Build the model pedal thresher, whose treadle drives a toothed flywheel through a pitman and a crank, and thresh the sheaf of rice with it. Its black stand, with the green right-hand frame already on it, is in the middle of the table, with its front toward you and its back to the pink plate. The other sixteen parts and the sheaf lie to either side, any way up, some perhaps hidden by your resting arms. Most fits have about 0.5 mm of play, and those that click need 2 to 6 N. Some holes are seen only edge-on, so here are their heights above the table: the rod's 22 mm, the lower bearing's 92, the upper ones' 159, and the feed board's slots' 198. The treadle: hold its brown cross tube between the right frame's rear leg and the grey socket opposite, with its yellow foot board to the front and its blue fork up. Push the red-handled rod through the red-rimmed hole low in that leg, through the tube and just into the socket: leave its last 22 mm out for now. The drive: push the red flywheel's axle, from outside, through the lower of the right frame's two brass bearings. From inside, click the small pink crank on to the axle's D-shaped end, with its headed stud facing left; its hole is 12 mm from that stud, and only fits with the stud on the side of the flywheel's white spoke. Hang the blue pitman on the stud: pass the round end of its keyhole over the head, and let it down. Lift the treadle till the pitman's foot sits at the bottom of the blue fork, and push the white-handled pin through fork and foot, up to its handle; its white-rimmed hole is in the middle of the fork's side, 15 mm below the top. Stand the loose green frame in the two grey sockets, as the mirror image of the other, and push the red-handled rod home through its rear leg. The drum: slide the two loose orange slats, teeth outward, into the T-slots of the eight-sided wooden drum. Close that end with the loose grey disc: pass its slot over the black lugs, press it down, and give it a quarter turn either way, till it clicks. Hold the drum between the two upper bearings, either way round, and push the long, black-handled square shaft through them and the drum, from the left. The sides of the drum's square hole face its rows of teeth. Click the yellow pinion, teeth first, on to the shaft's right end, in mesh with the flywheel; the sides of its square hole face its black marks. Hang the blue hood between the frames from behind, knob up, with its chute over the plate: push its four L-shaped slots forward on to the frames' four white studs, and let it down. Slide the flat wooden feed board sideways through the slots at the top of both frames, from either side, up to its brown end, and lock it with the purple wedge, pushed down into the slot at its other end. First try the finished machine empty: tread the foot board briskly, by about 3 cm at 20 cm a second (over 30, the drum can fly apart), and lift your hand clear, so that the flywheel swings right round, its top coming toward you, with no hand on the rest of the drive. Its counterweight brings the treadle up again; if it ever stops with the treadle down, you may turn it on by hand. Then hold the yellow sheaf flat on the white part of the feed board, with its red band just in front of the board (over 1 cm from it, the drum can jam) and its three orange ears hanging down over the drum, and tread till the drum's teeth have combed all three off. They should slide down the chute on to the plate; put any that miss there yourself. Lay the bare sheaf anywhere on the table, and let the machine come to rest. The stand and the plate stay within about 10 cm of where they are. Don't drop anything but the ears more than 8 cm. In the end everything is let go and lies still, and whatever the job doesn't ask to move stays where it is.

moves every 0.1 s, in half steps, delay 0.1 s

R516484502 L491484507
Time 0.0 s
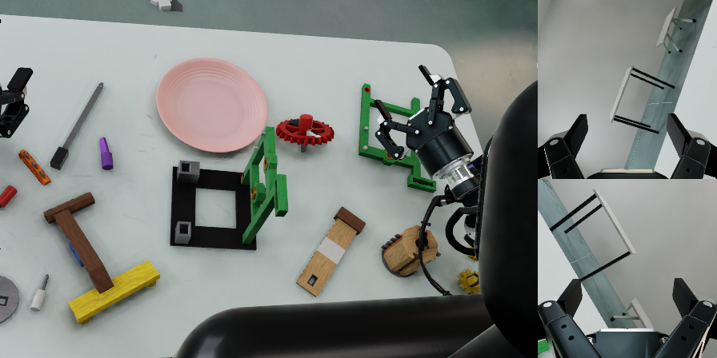C558 R603670398454499589547415524087e649637291 L461667385524504597463408513088e448636266

R534470505 L482468512
R557450508 L469444520
R570438507 L463434523
R580428509 L456422528
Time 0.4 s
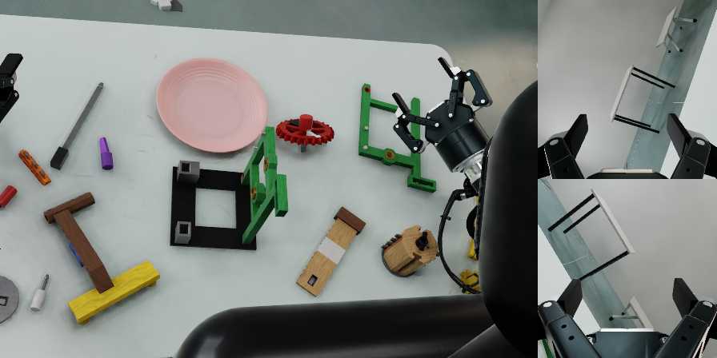C558 R612661400454499589548416524087e654632290 L456659388524505597463408514088e445633267

R582426509 L456418530
R576430508 L458424529
R569434509 L460432525
R554448507 L469448520
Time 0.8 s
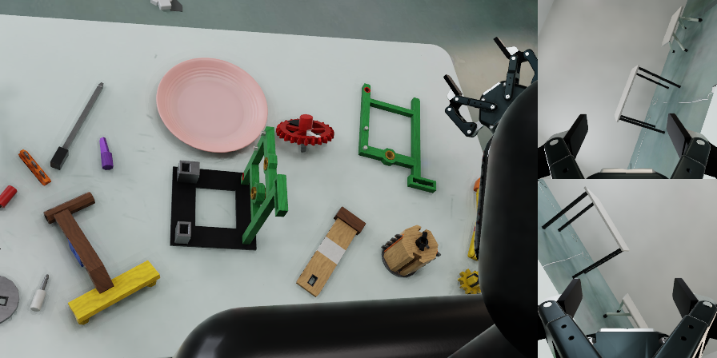C558 R627647401454499589548416524087e660624288 L448645393524504597463408514088e442627270

R546460506 L474458515
R524480503 L487478508
R510492503 L494490503
hold
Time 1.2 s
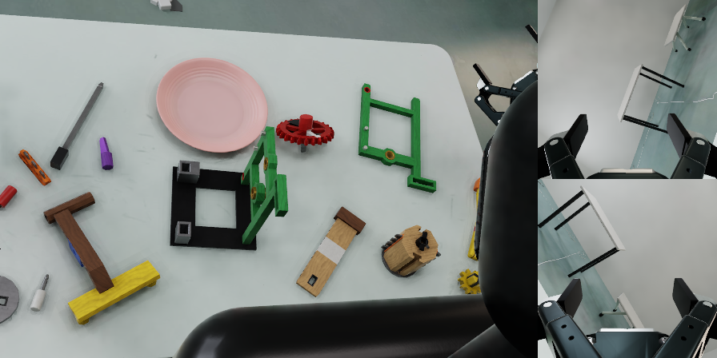C558 R633642402454499589547415524087e662620288 L445640395524504597463408513088e441624272

hold
hold
L516518504492502497460
L533536507487504494460
L554546505482508496472
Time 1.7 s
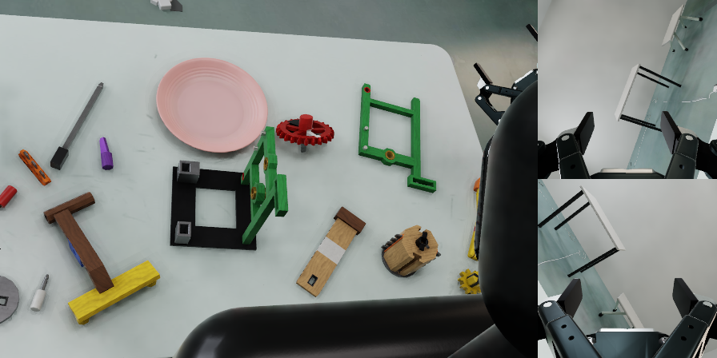C558 R633642402454499589547415524087e662620288 L447643396525508596461409518057e442625273

L562546502478510495491
L562542502478510495500
L563540496478510499500
L564540488478510501500
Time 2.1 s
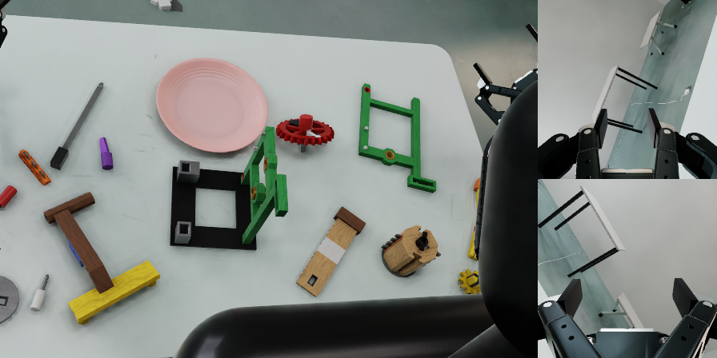C558 R633642402454499589547415524087e662620288 L459653396531523592461415535048e443625275

L565538485478512501500
L561538478476512501500
L558538474475510503500
L554536473477510503500
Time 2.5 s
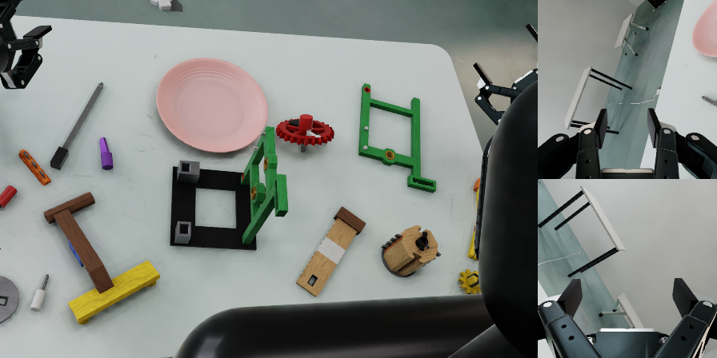C558 R633642402454499589547415524087e662620288 L471662391537540584465422552048e443625275

L553536467477510503500
L551536463475508503500
L552538461475510503500
L546536458475510503500
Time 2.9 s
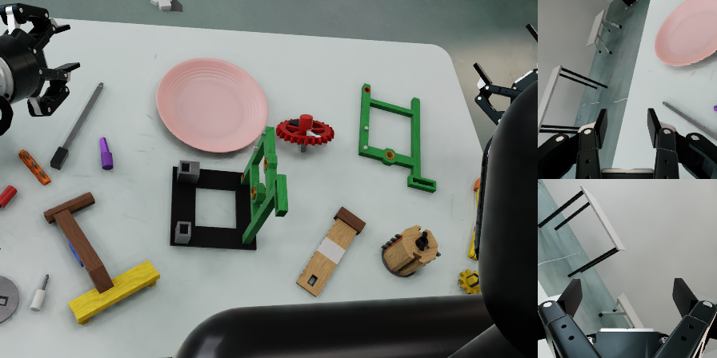C558 R633642402454499589547415524087e662620288 L481670384541554573470432567048e443624276

L547536454475508503500e491476509
L547534452477508503500e490470511
L524520471487506504500
L524520471486504502500
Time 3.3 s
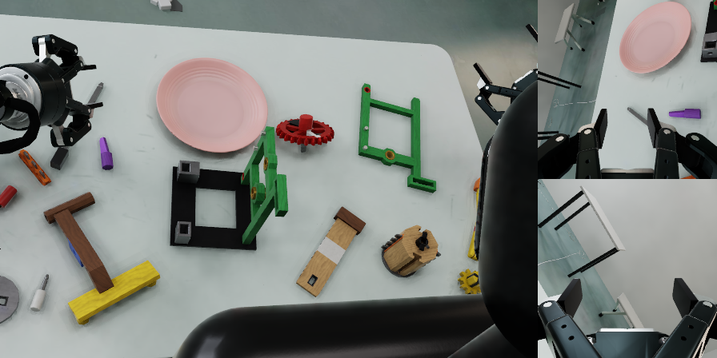C558 R633642402454499589547415524087e662620288 L489677375544565562475443578048e442621278

L532530458479504503500
L545534448475508503500e500478516
L533520466486506502500e496472518
L522516469487506504500
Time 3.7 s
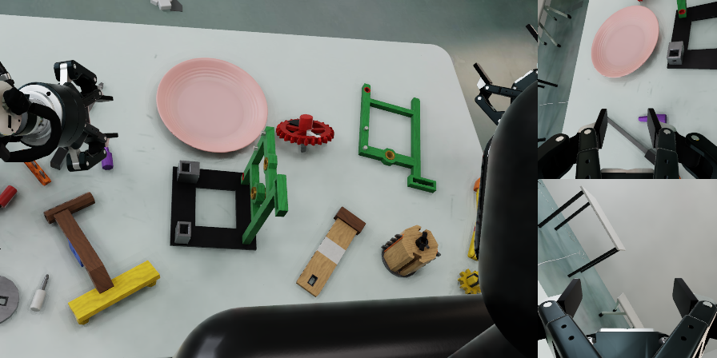C558 R633642402454499589547415524087e662620288 L495683367544574550478454586048e442619280

L530524456479506505500
L542532445475508505500
L531518466486506502500e504478519
L529518466486504502500e505474523
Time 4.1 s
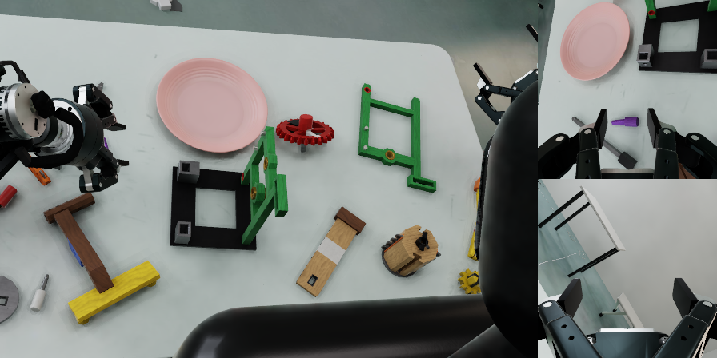C558 R633642402454499589547415524087e662620288 L501688357544581537482467593048e443616283

L530522458481506507500
L541528447477508507500
L531516466486506502500
L533518466485504504500e516482528
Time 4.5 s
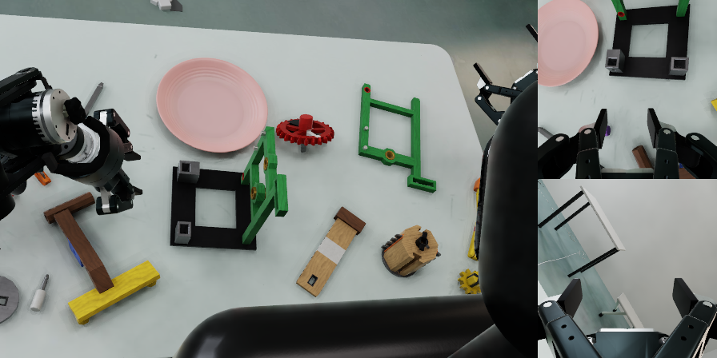C558 R633642402454499589547415524087e662620288 L507692349542587525487479597048e446614288

L540526457479506509500e529478542
L545526454478510511500
L551526463482508514500
L553530467482508516500
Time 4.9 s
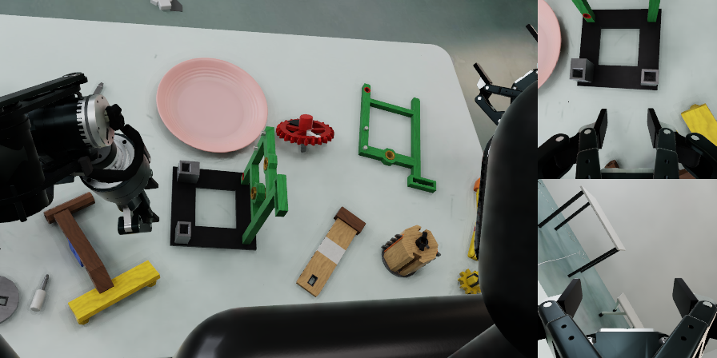C558 R633642402454499589547415524087e662620288 L514698340535593510491493599048e452612295

L552524473486510514500e562486551
L536524487492506511500e553482541
L522524501499504510500
L518522502499502506500
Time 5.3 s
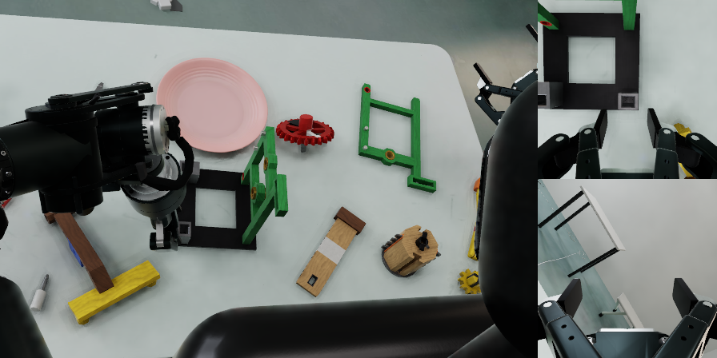C558 R633642402454499589547415524087e662620288 L522703337528596502495500600048e462611302

L518520498499502504500
L512516500e526488518
L506516499e522482517
L499512506
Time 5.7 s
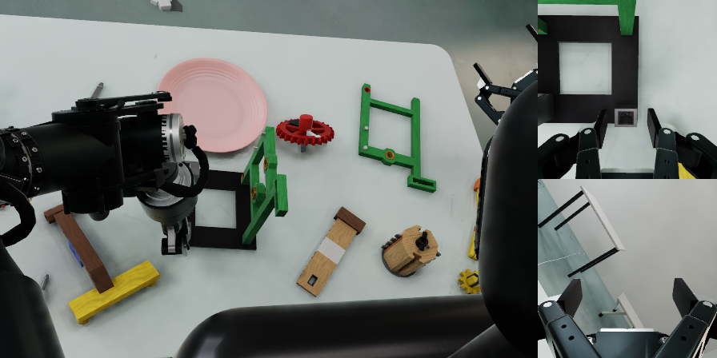C558 R633642402454499589547415524087e662620288 L525707336527596501496500600048e467611304

L502514502
L506514499
L504516499e521490511
L502510498e519486511
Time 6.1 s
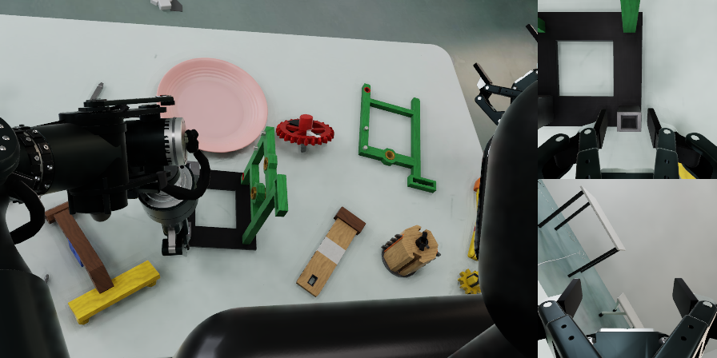C558 R633642402454499589547415524087e662620288 L526710336527596501496501600048e469611306

L497502504
L500498502
hold
hold
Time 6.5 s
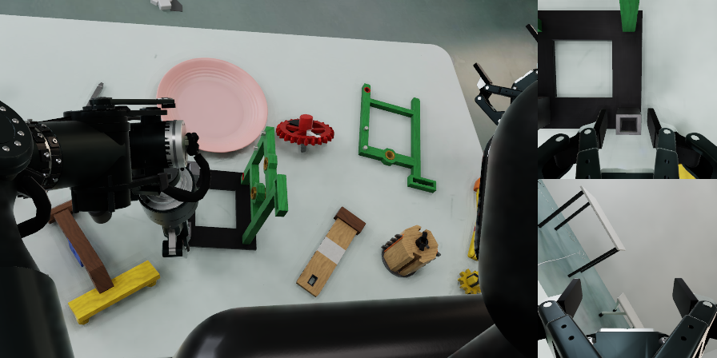C558 R633642402454499589547415524087e662620288 L526710337526596501496500600048e470609307

hold
L500500500500502502461
L500500500500500502461
L502500500500500500474
L500500502500500500485
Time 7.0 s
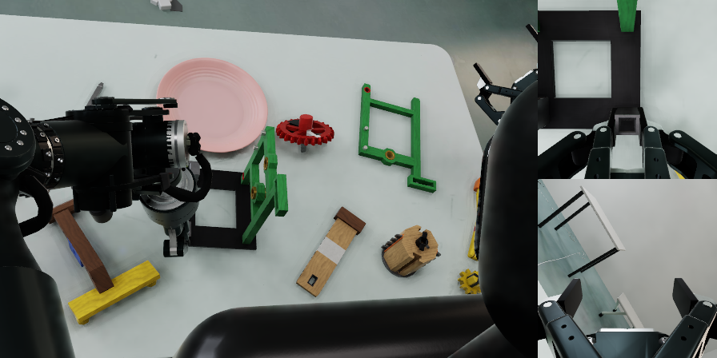C558 R633642402454499589547415524087e662620288 L526710337526597501497500600025e470609307

L500500502500500500485
L500500502500500500485
L504500497500496500490
L507500493500490500490
L512500487500490500490
L512500485498490500490e505488505
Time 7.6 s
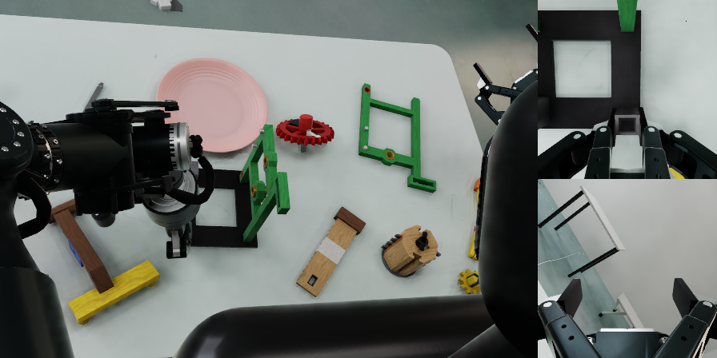C558 R633642402454499589547415524087e662620288 L527710336525597503491499600025e470609307

L512500484498490498490e507484507
L510500485500492500490
L510500485500490500490
L512500485498490500490
